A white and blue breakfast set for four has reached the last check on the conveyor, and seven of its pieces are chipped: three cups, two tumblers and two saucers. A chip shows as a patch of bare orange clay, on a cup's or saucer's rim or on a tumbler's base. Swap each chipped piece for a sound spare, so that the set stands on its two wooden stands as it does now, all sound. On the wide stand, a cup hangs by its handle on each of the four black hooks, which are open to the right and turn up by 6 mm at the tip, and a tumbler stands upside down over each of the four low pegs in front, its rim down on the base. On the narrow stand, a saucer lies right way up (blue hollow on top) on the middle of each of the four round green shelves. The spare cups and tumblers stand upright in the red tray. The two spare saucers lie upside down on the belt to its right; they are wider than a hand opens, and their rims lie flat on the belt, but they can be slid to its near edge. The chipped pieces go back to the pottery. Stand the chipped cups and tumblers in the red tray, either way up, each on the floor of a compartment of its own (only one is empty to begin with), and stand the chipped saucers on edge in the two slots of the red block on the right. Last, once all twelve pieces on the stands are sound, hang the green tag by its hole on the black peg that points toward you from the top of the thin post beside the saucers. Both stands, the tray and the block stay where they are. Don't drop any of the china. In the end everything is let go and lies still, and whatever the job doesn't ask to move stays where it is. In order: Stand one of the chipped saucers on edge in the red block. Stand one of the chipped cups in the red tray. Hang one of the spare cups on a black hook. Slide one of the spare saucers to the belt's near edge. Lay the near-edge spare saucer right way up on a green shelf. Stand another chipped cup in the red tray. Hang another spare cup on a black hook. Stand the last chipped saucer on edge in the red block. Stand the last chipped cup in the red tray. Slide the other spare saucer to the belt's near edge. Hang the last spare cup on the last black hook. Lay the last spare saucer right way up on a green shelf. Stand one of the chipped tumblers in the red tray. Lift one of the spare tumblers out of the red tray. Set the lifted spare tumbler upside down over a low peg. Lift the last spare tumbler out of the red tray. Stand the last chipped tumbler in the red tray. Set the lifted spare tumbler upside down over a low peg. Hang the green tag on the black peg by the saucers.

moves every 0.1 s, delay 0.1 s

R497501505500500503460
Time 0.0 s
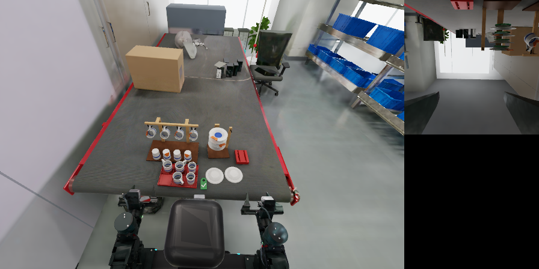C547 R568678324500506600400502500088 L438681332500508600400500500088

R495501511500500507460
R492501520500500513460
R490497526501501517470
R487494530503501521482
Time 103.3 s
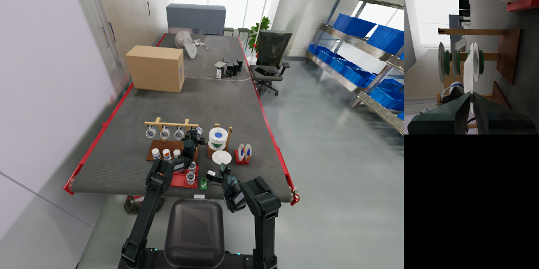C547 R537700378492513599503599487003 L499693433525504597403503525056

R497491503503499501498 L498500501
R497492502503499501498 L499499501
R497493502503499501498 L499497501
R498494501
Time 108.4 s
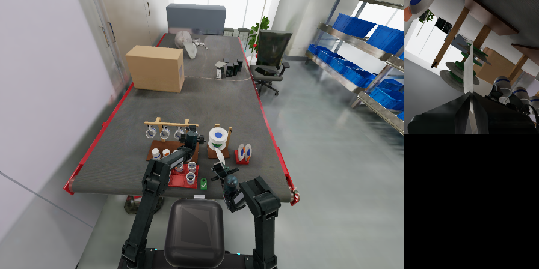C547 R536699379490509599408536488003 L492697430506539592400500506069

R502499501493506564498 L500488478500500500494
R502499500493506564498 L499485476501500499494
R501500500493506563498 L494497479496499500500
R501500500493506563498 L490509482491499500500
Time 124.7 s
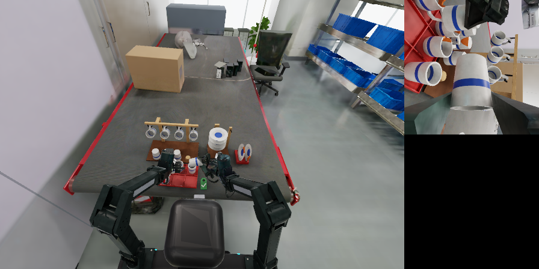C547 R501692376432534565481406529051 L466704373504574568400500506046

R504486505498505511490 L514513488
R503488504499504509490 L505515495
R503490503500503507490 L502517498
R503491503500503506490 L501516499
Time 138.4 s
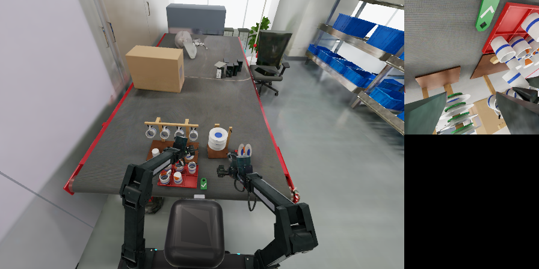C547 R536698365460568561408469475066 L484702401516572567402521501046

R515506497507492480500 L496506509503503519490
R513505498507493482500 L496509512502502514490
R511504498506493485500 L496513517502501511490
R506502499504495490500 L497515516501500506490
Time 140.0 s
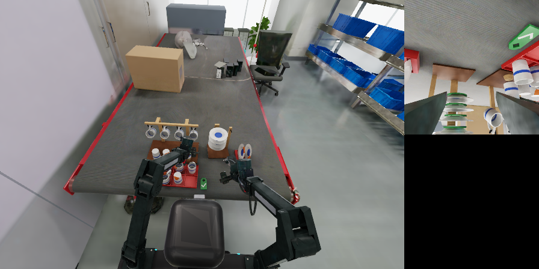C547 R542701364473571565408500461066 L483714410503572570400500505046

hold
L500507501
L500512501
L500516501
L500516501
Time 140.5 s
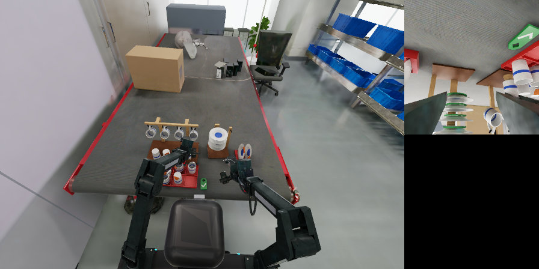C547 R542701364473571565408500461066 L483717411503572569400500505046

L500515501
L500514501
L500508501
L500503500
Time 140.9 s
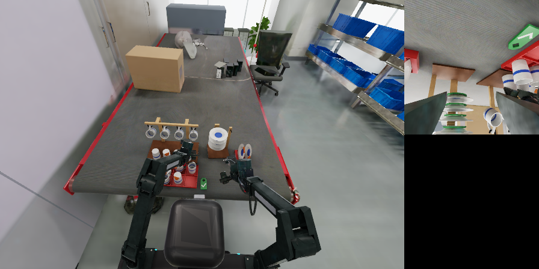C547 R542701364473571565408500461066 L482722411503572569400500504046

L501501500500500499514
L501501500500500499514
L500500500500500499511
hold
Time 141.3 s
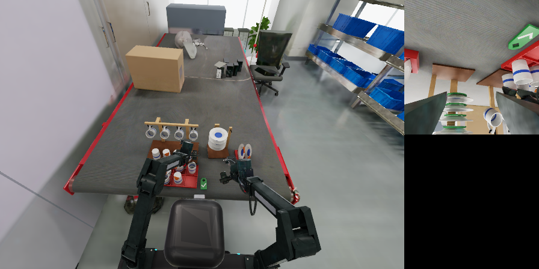C547 R542701364473571565408500461066 L483722411504571570400500505059

hold
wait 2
R492502503 L501492496
R483504505 L501484492
R473507508500499500500 L500476491
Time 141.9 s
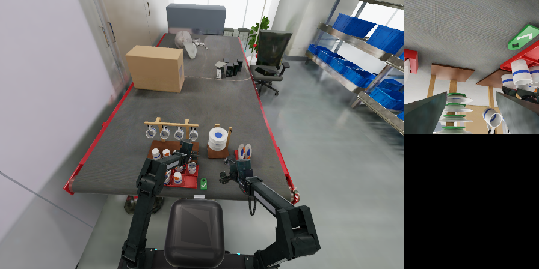C547 R541702364472571564408500461066 L482721410504572569400501504059

R468506510 L499474491
R473505510500500500500 L498481492
R473505510 L490488494
R470507511501500499500 L482492496
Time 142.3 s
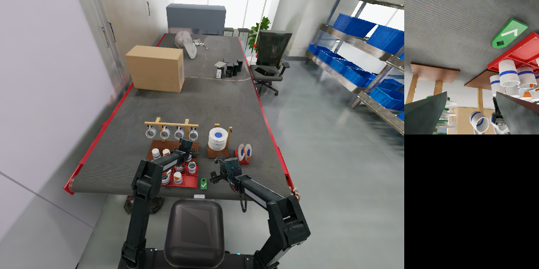C547 R529704366470572563409499458066 L482714407504572570400501505059

R468508510 L479492498
R469507510501500500500 L471493500500500502500
R471506512501500500500 L466494500
R469507511 L463495500
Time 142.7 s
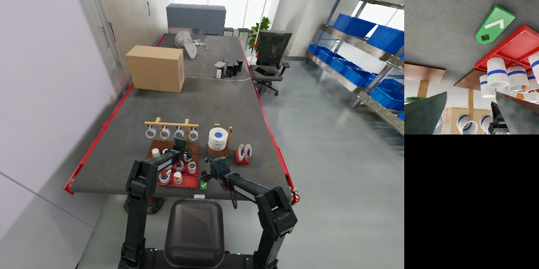C547 R514708370468572562411500455066 L471712406503573568400500504059

R480505508 L475495502
R481505507500501499500 L476495502
R478506509501500499500 L474496501500503500500
R475508508 L469496501
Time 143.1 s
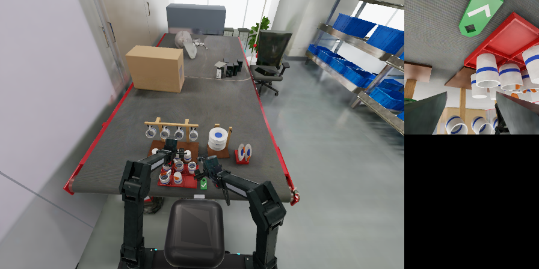C547 R507710373468571562411500454066 L462712406503573568400500504059

R481506506 L474497501
R487506508 L483499501
R491508509 L489500502
R492509507499501499500 L487500502
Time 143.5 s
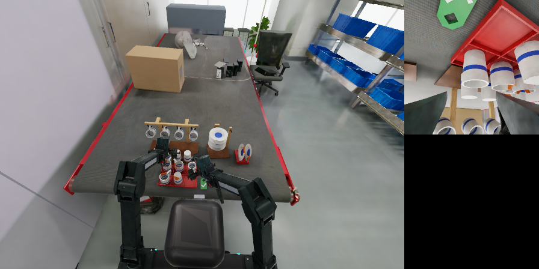C547 R499712375467571562412500453066 L452713407503574567400501504059

R493507507 L487501502
R493505506 L491501502500501501500
R497505503 L496500502
R499505502 L500503502
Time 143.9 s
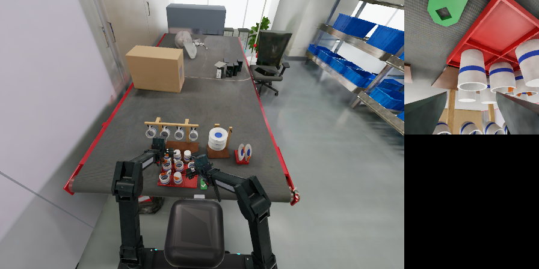C547 R496714377467571562412500453066 L447713407503573568400500504059

R499505504 L501506503
R499507505 L500507504
R499507506 L500506506
R499505505 L500503505
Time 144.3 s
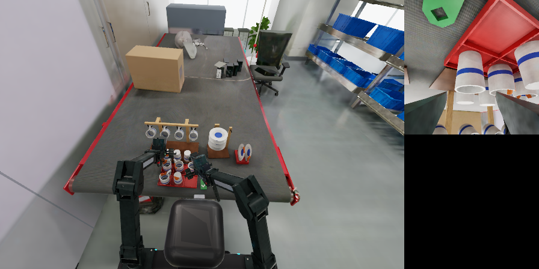C547 R495716378467572561412500453066 L447716408503574567400500504059

R500502504 L500500504
R501501503 L500499503
R501501502 L500499502
R501501502
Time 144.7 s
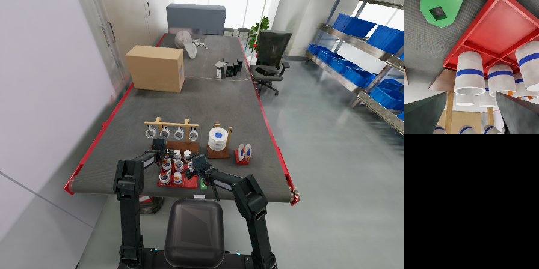C547 R494716378467572561412500453066 L447716408503574567400500504059

R501501502
R501501502
hold
hold
hold
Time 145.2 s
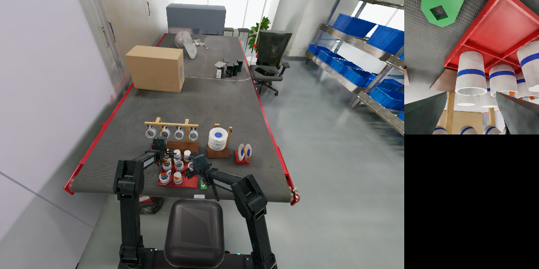C547 R495716379468572562411500454066 L447716409503574568400500505059

R498504503
R496509507
R495512509
R495511510
R495510511
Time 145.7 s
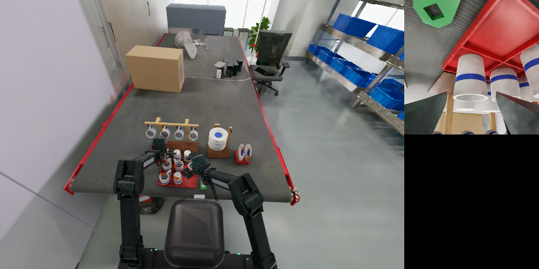C547 R493720382468572562411500454066 L447716409503574568400500505059

R495510511
R496510510
R496509508
R498505505
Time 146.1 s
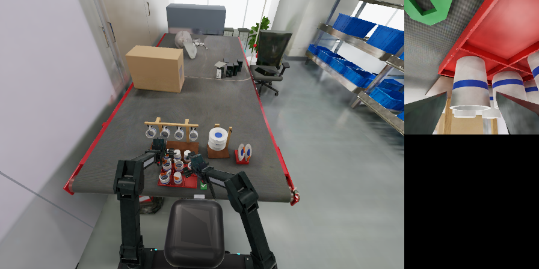C547 R491724385468572562411500454066 L447716409503574568400500505059

R499501502
R500499501500499501468
R500500501500499501468
R500500501500499501481
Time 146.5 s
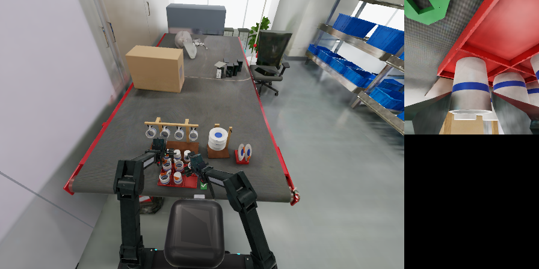C547 R491725386468572562411500454050 L447716409503574568400500505059

R499500500500499500485
R499500500500499500485
R499500500500499500485
L501504502
L500509505
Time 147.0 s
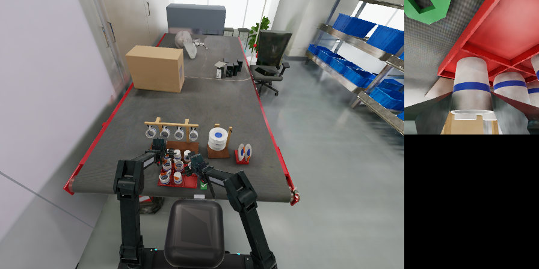C547 R491725386468572562411500454050 L447716409503573568400500505059

R500491500 L500512506
R500482500 L500513506
R501469500501500501490 L500510505
R500459501 L500509505
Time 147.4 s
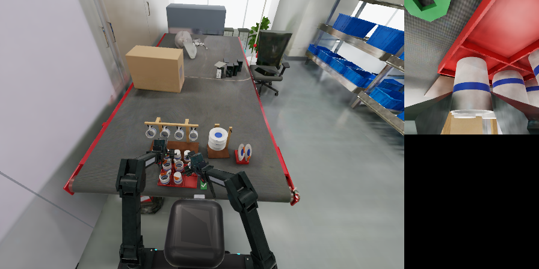C547 R491720386467572561412500453050 L447721411503574567400500505059

R500471501 L500505503
R505480499498502503490 L500502501
R510484496496504505490
R516484496494506511490 L500500500500500500471
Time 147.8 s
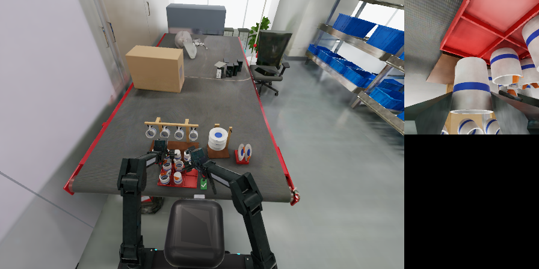C547 R492711386465571561411496454050 L447722412503574568400500505059

R519486496494508515490 L500500500500500500471
R521491496492509518490 L500500500500500500483
R520490496492509519490 L500500500500500500484
R519488496492509520490 L500500500500500500484
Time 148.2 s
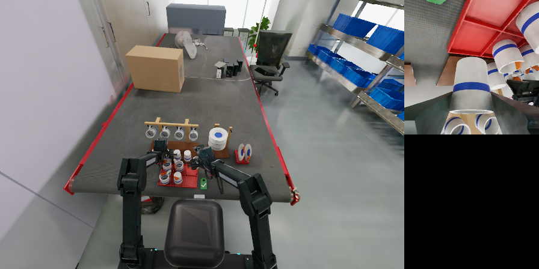C547 R499708384459570559410477464050 L447722412503574568400500505046

R519487496493509520490 L500500500500500500484
R519488496493508520490 L500491500
R519488496493508520490 L501483500
R519487496492509520490 L501476500
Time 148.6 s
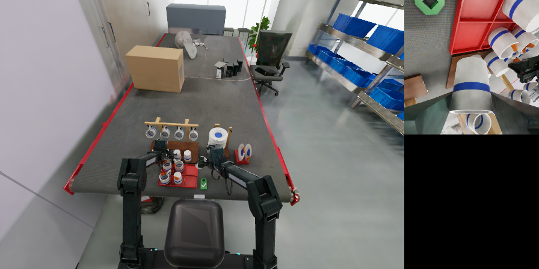C547 R508705383448563558416450480050 L447722411503574567400500505046

R519486496492509519490 L500470501
R519487496493508519490 L500468494
R520487496493508520490 L500468487
R519488496493508519490 L507469480501498500490
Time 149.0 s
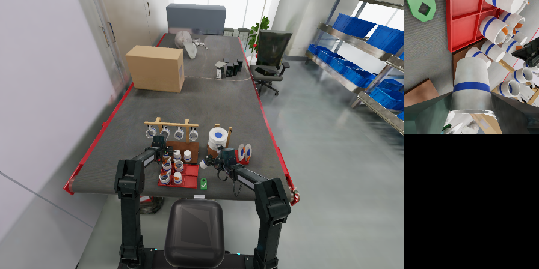C547 R516701381441556558429430495050 L447711410503574568400500505046

R517487497494508518490 L513473474500497500490
R511490497496505513490 L513481479500497500490
R510491497496504511490 L517487482500495500490
R511491497496505512490 L523491480500493500490
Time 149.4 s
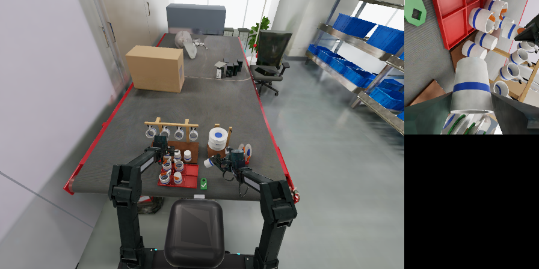C547 R521699380436549559443418506050 L452704402502574568400500503046

R513490497495506513490 L530491478500492500490
R508492498497504509490 L520491486501495499490
R507492498498503508490 L518495490501495500490
R509492497497504510490 L523498489501494500490
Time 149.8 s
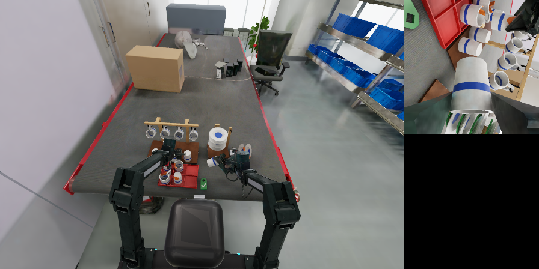C547 R525697379434544561454412513050 L461702396498574567400500497046

R514491497496505512490 L534499486500494500490
R509492498497503509490 L524498490500496499490
R508491498497503509490 L520498492500495500490
R510492496497504510490 L524499493501494501490
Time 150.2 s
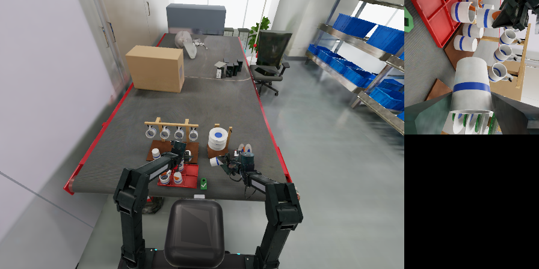C547 R529696379433540563465409520050 L472703392497574567400500495046

R514491496496505512490 L535501490501495501490
R509492498497504508490 L524501492500496500490
R509491498497504510490 L519503494500495500490
R511491496496505512490 L519506494501495501490
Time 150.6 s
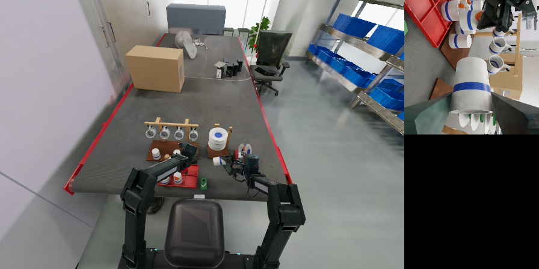C547 R533693378432534565479406527050 L484704389494574567400500491046

R513492497496505512490 L522508493501496501490
R510491498497504510490 L514512495501497500490
R507492497498503508490 L503513499501496500490
R506494497498502506490 L499513501501496501490
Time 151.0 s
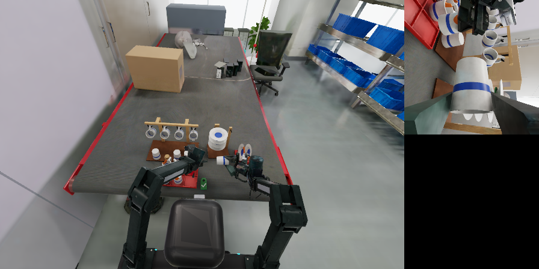C547 R538692377432529567491406532050 L491708387494574567400500490046

R505494498499502505490 L499511500501497501490
R504495498499501504490 L499508500
R502496498 L499504500
R501496498500501502490 L498504500
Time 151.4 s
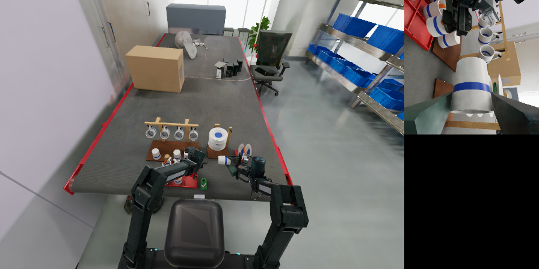C547 R540691377432527568498406535050 L491713387492574567401500489046

R502496498 L498505500
R503496498500501502490 L498507500
R503496499500501503490 L497507500
R502496498 L497504501
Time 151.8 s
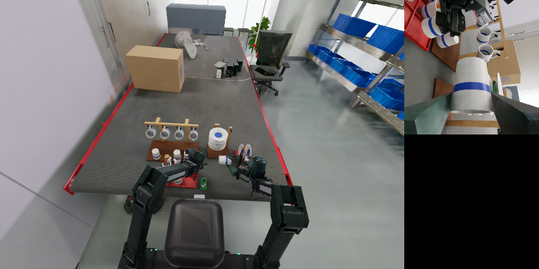C547 R540691377432526569500406535050 L491715387492574567401500489046

R500497498 L497500501
R500499498 L497499501
R500498499 L497498501
R500498499 L497498500
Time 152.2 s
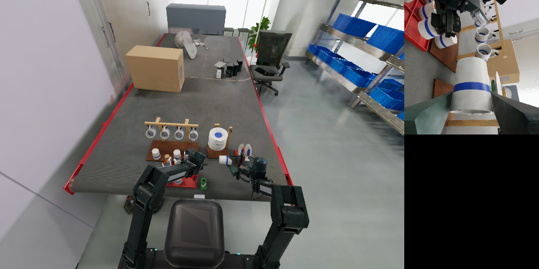C547 R541690377432525569502406535050 L491716387493574567401500489046

R500498499 L497498500
L498499500
hold
hold
